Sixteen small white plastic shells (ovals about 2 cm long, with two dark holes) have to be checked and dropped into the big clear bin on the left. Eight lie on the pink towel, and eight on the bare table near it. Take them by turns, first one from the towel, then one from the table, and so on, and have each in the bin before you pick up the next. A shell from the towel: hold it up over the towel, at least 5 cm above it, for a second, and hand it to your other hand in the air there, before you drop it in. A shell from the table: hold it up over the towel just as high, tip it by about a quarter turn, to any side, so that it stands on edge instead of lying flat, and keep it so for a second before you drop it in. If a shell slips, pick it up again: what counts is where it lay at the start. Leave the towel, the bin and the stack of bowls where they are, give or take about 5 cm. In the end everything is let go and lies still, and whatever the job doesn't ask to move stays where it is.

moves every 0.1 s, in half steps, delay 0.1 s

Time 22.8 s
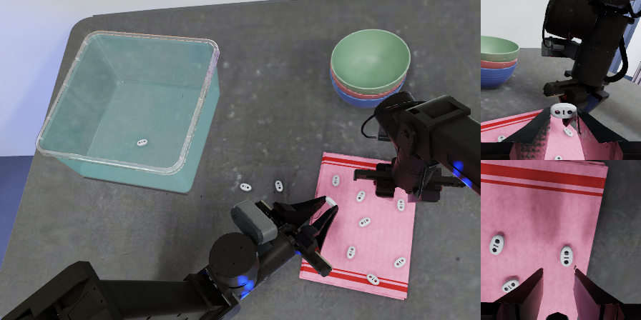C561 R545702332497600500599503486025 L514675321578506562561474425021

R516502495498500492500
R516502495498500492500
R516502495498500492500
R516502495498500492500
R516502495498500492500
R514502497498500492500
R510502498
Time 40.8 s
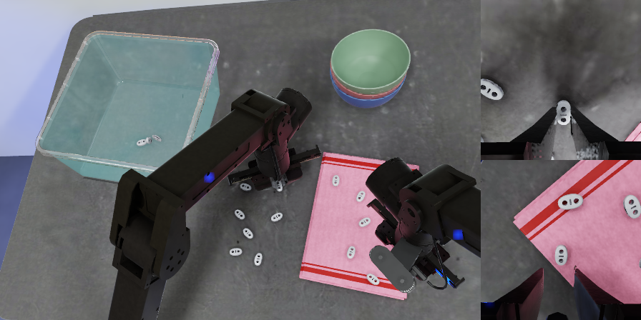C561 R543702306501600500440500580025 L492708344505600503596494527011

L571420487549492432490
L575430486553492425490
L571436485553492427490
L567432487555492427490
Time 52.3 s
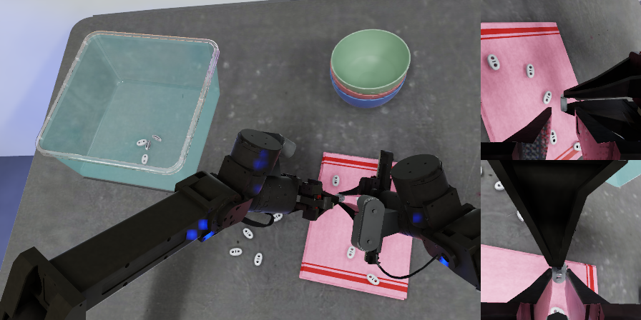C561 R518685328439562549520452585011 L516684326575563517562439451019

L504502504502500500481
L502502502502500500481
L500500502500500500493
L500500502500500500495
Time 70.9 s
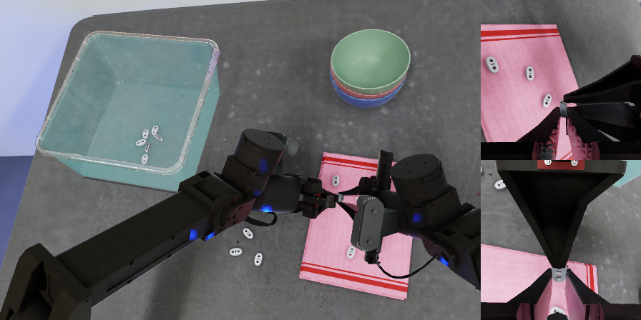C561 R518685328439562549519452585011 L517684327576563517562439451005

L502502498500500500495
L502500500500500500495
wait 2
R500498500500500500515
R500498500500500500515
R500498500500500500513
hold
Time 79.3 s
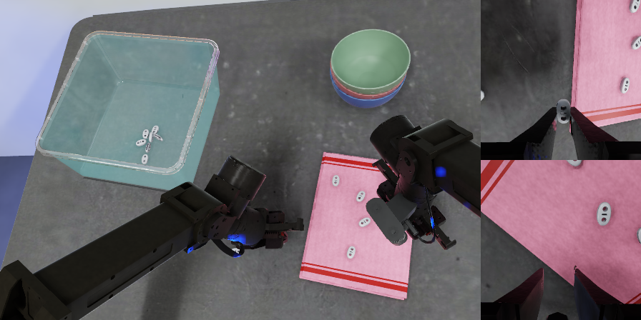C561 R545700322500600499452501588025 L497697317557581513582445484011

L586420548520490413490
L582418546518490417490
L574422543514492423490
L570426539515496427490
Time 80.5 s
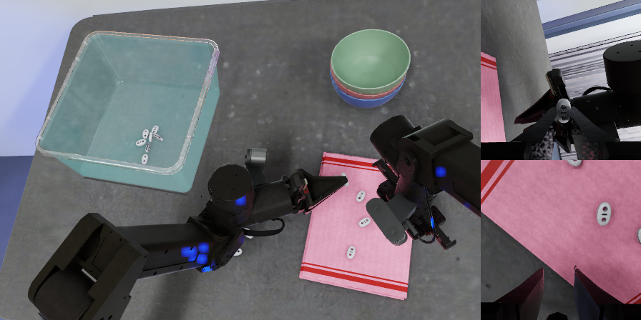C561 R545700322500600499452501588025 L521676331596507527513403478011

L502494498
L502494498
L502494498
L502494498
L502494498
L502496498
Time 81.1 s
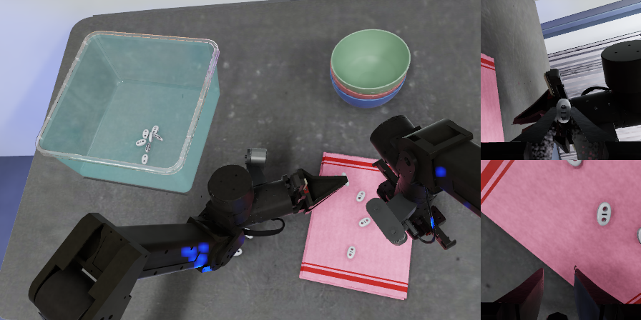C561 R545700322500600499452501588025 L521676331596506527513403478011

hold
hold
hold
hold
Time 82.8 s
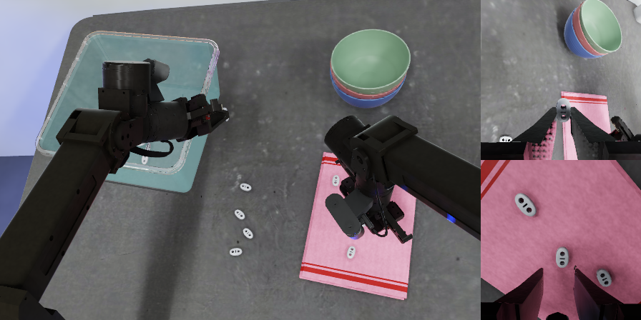C561 R530703325501600499452501588025 L466662360557568545581446479011

L358540555496498550490
L366564554492500548490
L372580552490502549490
L386600549488504549490
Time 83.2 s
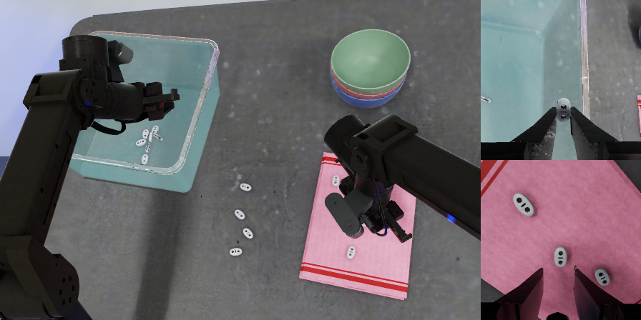C561 R530703326501600499452501588025 L441673372534583544594472480011

L398610549488506549490
L422616544488506541490
L440614541492504532490
L465584530495502520490
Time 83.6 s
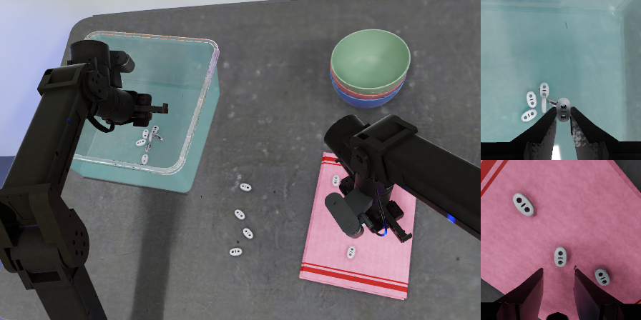C561 R530703326501600499452501588025 L426697381511593536597497477011

L483556521498500510490
L494524510500498504514
L498510504500498502514
L500504498498498500511
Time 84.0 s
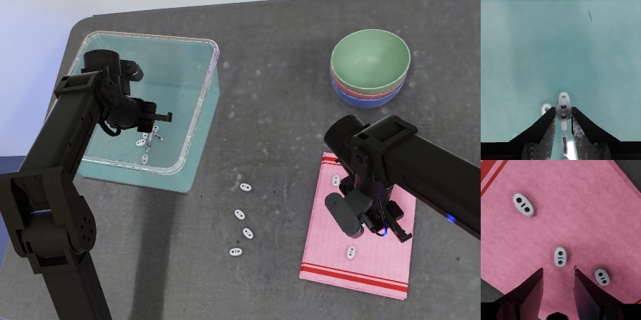C561 R530703326501600499452501588025 L425701383508593537597500477022

L498504496
L498504496
L498504496
L498504496
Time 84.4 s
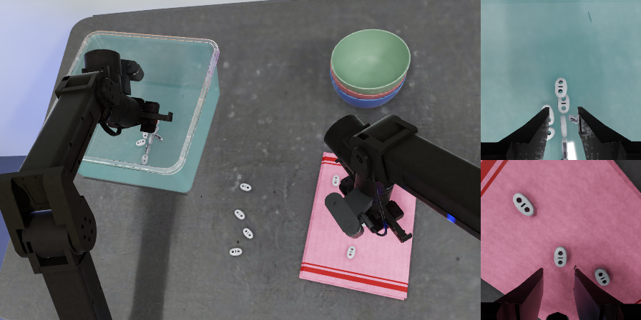C561 R530703326501600499452501588025 L425701383508593537597500477023

L498504496
L498504496
L498504496
L498504496
L498502496
hold
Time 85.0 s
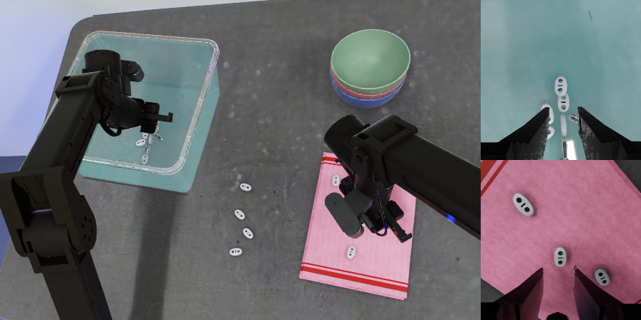C561 R530703326501600499452501588025 L424702383508593536597500477023

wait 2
R500512500 L500480492500500500495
R500524502 L501460484500500498495
R500534500 L520416465504504490500
R500536500 L540378454505506484500
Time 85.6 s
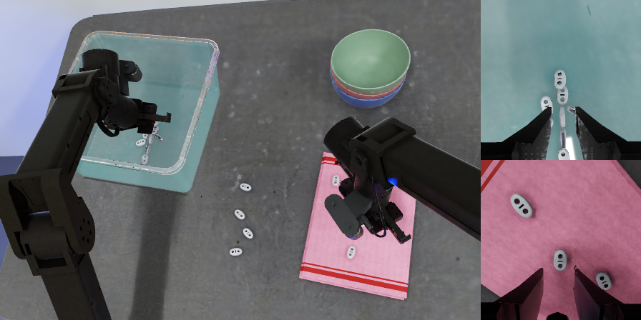C561 R530707326501600499452501588025 L426693379511593536597497477019

R500528500 L569370439507510474500
R500520500 L591380428506512468500
R500510500500500500474 L610402417506512466500
R500506500500500500474 L618414414506512466500
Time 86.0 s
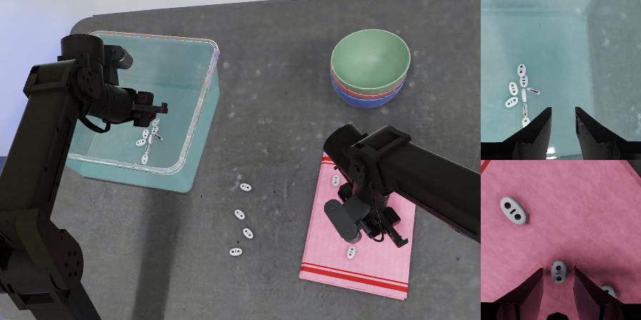C561 R530710326500600500452500588013 L439673367528588539594483471019

R502504498500500500487 L628440412504514466500
R502502498500500500490 L634462412504516466500
R500482498502502504490 L638492415498516466500
R496460498502506510490 L638506419496518468500
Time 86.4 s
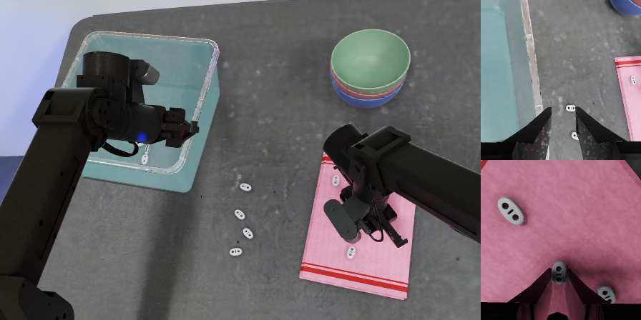C561 R530709326500600500452500588011 L464667350549580534585465462019

R478440501516524539490 L639518423495518470500
R462432502527538567490 L639520425497518470500
R450426508536548584490 L639520427497516470500
R445424517540550590490 L637520429499516470500
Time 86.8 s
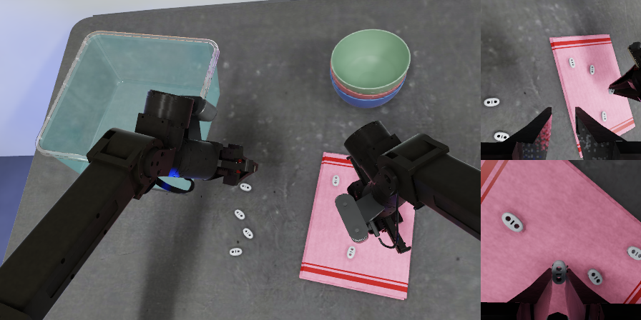C561 R526698325471594517475475593011 L490674334565573522573449455019

R449428516536544582490 L624520448501512474500
R455430518533536573490 L608520465501508478500
R467446518524524551490 L574516489503502486500
R477460513516516535490 L548514502504500492500
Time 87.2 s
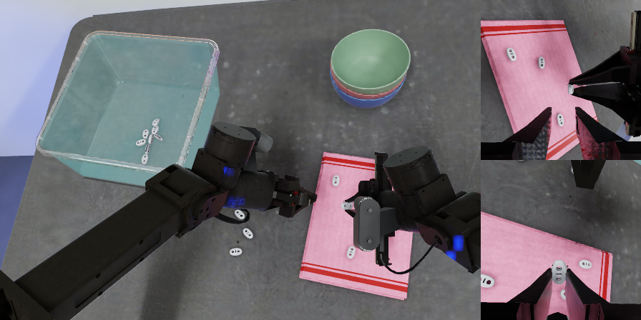C561 R519688327442568546514453587011 L511680325575564516563439452019

R486476507509508520490 L520502509506498496500
R492484502505502512490 L510496506
R494488502504500506490 L504492504
R494492502 L502492504
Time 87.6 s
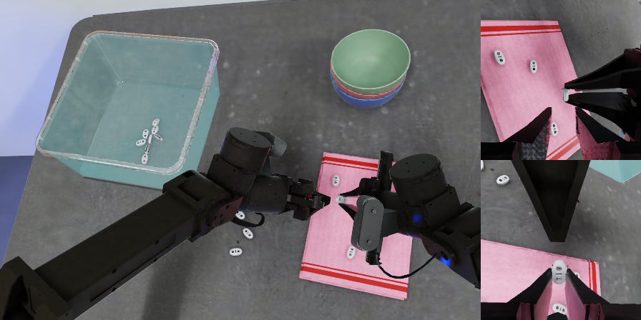C561 R518686327440564548519453586011 L512681325575564517563439452019

R496492502 L502492502
R498492502 L502492502
R498494500 L502492504
R496494500 L502492504
R496492502 L502492502
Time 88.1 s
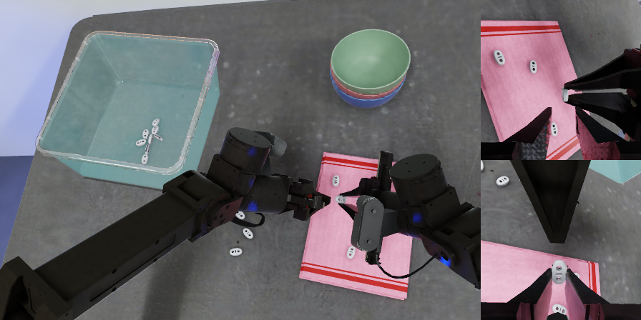C561 R518686327440564548519453586011 L512681325575564517563439452019

R498492502 L502492502
R498492502 L502492502
R496492502 L502492502
R496492502 L502492502
R496492502 L502494502
R498492502 L502494502
R498492502
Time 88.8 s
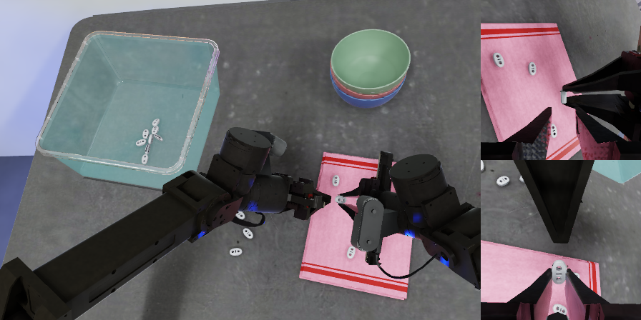C561 R518686327440564548519453586011 L512681325576563517562439451019

R496492502
R496492502
R498492502
R498492502
R496492502
R496492502
R498492502
R498492502
R496492502
R496492502
R498492502
R498492502 L508508502498500498500
R496492502 L514516501
R496492502 L522522503
R496492502 L522524503
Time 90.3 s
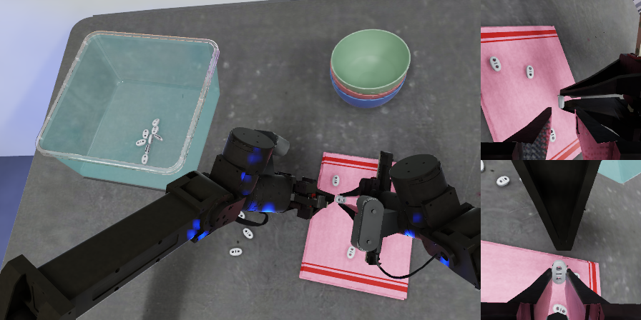C561 R518686327440564548519453586011 L515682326576562517561439450019

R498492502 L516520503
R498492502 L512514503
R498494500 L506508504498498498481
R498494500 L502508502496498498481
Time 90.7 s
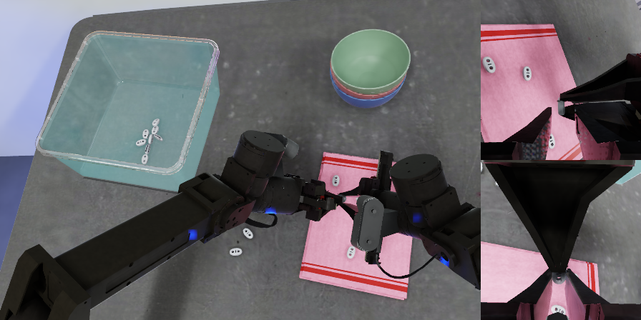C561 R518686328440563549519452586011 L517684326576562518562439451007

R498494500 L502504500496500498492
R498496500 L502504498496500498495
R498496500 L502504498496500498495
R498496500 L502504498496500498495
R498496500 L502504498
R498496500 L502504498
R496496502
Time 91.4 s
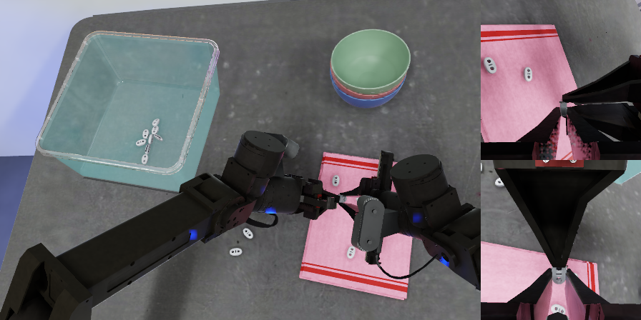C561 R519686328440563549519452586011 L517684326576562517561438451005

R496494502
R496494500
R496494500
R496494500
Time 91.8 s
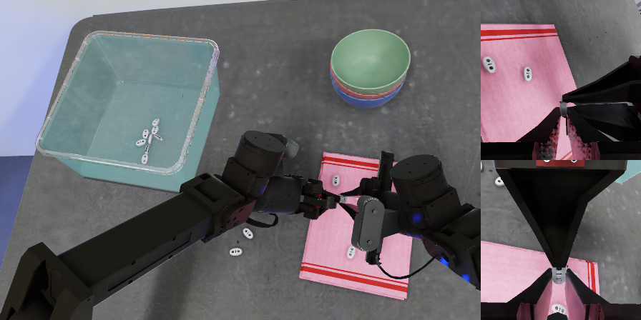C561 R519686328440563549519452586011 L517684326577562517561437452005

R496494502
R496494502
R496494502
R496494502
R496494502
R496494500
R496494500
R496494502
R496494502
R496494500
R496494500
R496494500
R496494500
R496494500
R496494502
R496496500
R496494500500498502515
R496494502500498502515
R498496502500498502513
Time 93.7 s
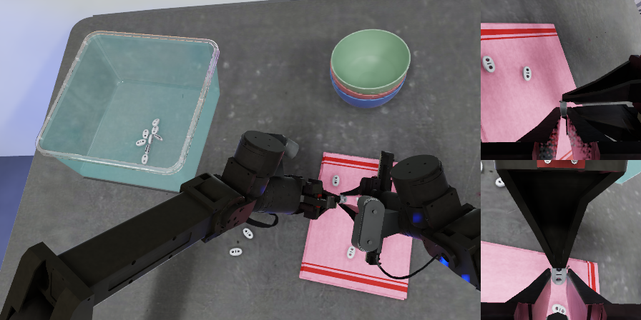C561 R517684328438561549519452585023 L518685326577562516561437452005

R506506500 L496500504
R506508500 L496500504
R508510500 L498500504
R508508500 L498500504
R508510500 L482490505502498502495
R508510500 L468480506
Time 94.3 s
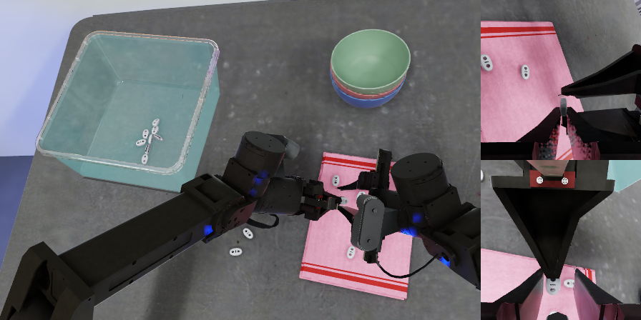C561 R517684328437561548519451585025 L517685326577562516561437452005

R522504495498500490500 L429466523504492510495
R535498488495496482500 L402454541509490516495
R554514495492472458500 L381452558511484522495
R564536505487452439500 L373456564513484525495
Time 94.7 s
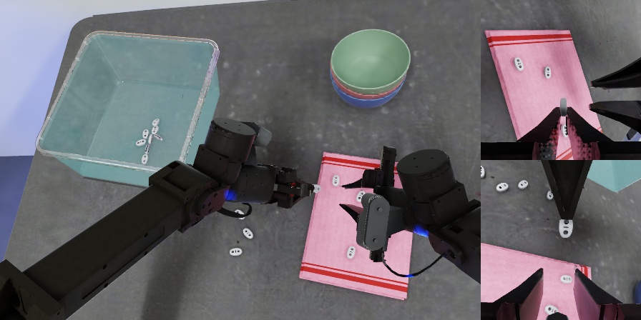C561 R521681328439565546510449586025 L501677333571567523568443455005

R576558506482436425500 L371458566513482527495
R578566500480426419500 L371458566513482527495
R582564500480420417500 L371458566513482525495
R586560500480420413500 L371462568513482527495
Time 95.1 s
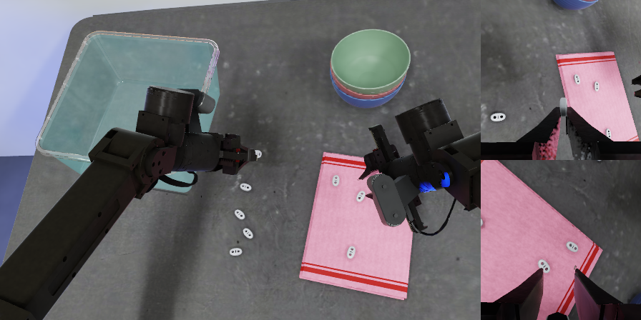C561 R532690335465592517447466578025 L475667348555574538583459461005

R582554496480428423500 L369478570509482530495
R576550492479436431500 L369490570506484532495
R555546485480456453500 L371514572500486532495
R541544482485474469500 L375532572496488532495
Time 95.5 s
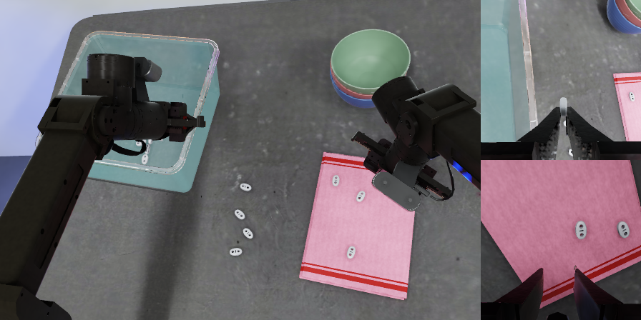C561 R541697337493600505418492557025 L454665361539580546591474468005

R527528481487488483500 L383560568490490533495
R521516483489496488500 L391576565488492533495
R519510481492498490500 L405594561487494531495
R519508481492498490500 L413604556487496529495
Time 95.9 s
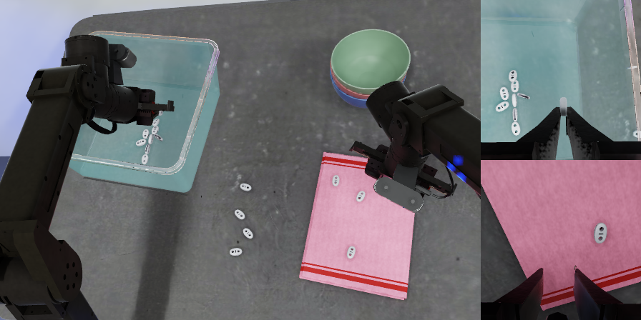C561 R542699337496600503416495554025 L434680374520589541596490475005

R519508483492498490500 L434606549491496522495
R517508483492498490500 L450602546493498518495
R519508483492498490500 L474572533498498510495
R517508483492498490500 L485548523500498506495
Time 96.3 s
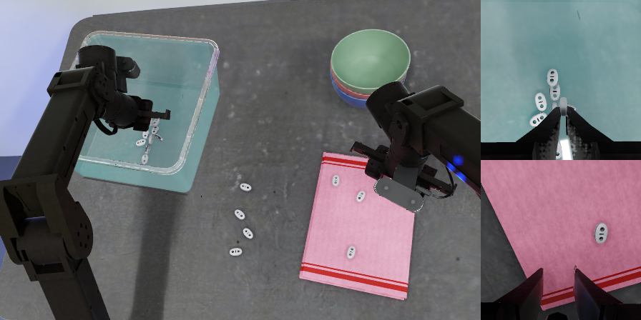C561 R542699337496600503416495553025 L425700381510593534597498477005

R517508483492500490500 L493518514502500504517
R519508483490500490500 L492506508502500502517
R519508483490500490500 L494482496502498502517
R519508481490500490500 L495464488500498502506
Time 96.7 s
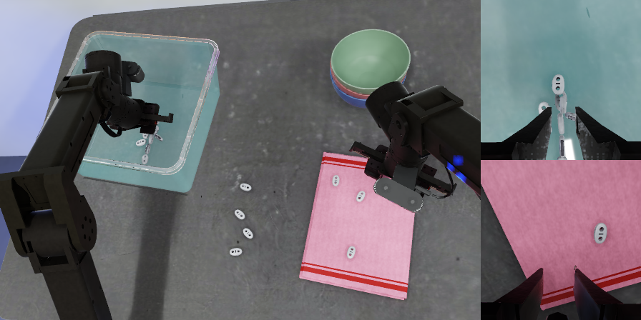C561 R542699337497600503415495553025 L425702382509593535597499477022

R519508479490500490500 L510426463498488500500
R519508479490500490500 L525398445498480496500
R519508479490500490500 L551388428498470492500
R519508481490500490500 L562396417496464490500
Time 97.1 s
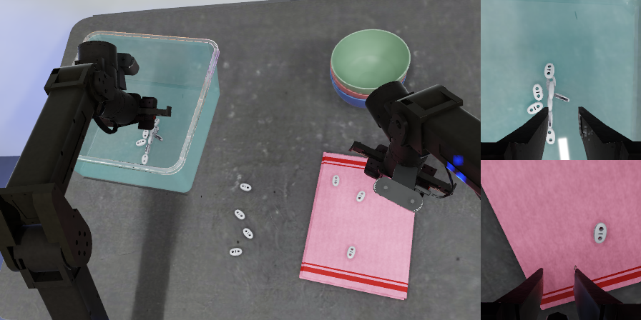C561 R542699337497600503415496553025 L432682372508593536599496488025

R519508481492500490500 L574408410493460488500
R513506485494500494500 L576412410493458486500
R511506487494500494500 L582434404491454486500
R512504489494500494500 L585454400487452487500
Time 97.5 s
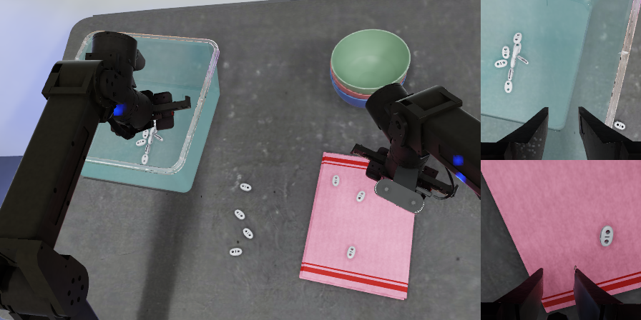C561 R543700336498600501415498553025 L447668358509593535599488508025

R512504489494500494500 L583506400480450491500
R512504489496500494500 L577544402474448495500
R512504489494500494500 L568580411470448501500
R512504489494500494500 L560592419472450503500
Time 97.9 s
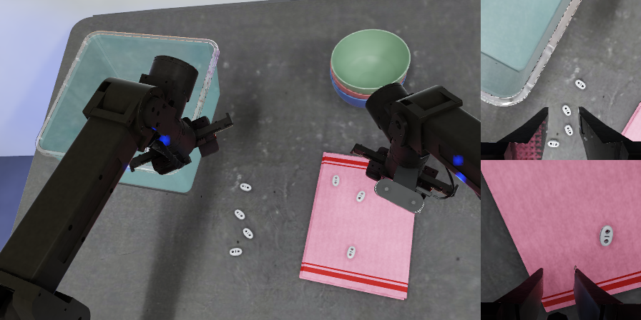C561 R543700336498600501415498553025 L464675339505598520592487536025

R512504489494500494500 L551602430474452505500
R511506487494500494500 L549610436474454503500
R512506489494500494500 L536600450480462503500
R512506489494500494500 L524588463484470501500
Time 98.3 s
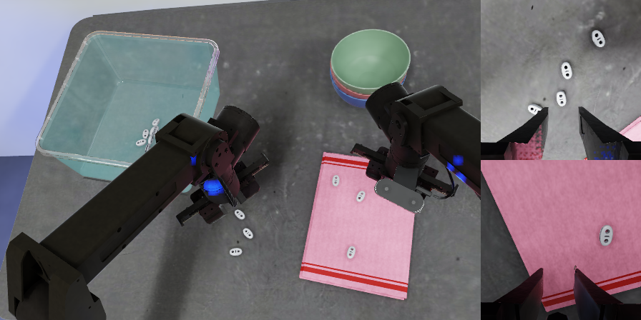C561 R543700336498600501415498553025 L474696325500600503581498559025

R512506489494500494500 L509558484492480502500
R512504489496500494500 L502540494496488502500
R512504489496500494500 L496516500
R510504492 L494506500
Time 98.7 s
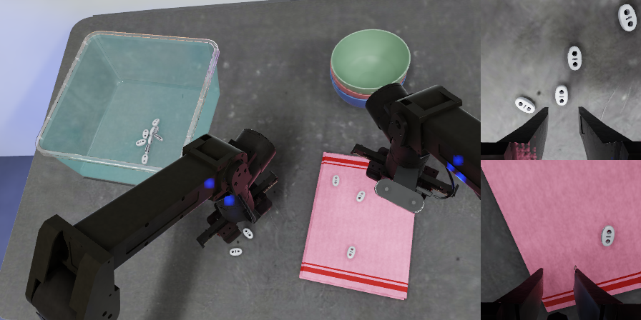C561 R543700336499600501415499553025 L477704323501600499575500566025

R508504492 L494500500
R508504492 L492500498
R506502492 L492500498
R506502492 L492500498
